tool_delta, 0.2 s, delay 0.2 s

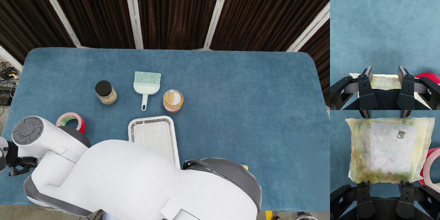R -353 781 126, -14 99 -1, -9 -1 100, 46. L -469 773 116, 16 99 4, -10 -3 99, 46. Camera 849, 1 93 36, 100 -1 0

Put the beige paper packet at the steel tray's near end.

R503491493501501500501 L485490502504500500499
